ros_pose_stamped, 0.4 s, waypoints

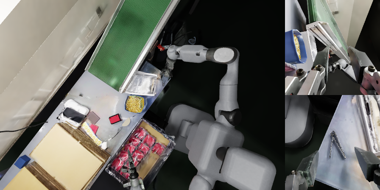R 397 -369 63, -10 52 -85, 98 20 0, 59. L 470 269 261, 55 -83 7, -18 -3 98, 30. Camera 499 -93 1322, 3 -6 -100, -93 -37 0
right_pose: {position: {x: 0.3972, y: -0.3686, z: 0.0631}, orientation: {x: -0.608, y: -0.744, z: -0.176, w: 0.213}}
right_gripper: {position: 0.0587}
left_pose: {position: {x: 0.4705, y: 0.2695, z: 0.2605}, orientation: {x: 0.667, y: 0.142, z: 0.269, w: 0.680}}
left_gripper: {position: 0.0298}

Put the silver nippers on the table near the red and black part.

right_pose: {position: {x: 0.3880, y: -0.3423, z: 0.0114}, orientation: {x: -0.607, y: -0.744, z: -0.175, w: 0.216}}
right_gripper: {position: 0.0460}
left_pose: {position: {x: 0.4707, y: 0.2695, z: 0.2607}, orientation: {x: 0.667, y: 0.142, z: 0.269, w: 0.680}}
left_gripper: {position: 0.0304}
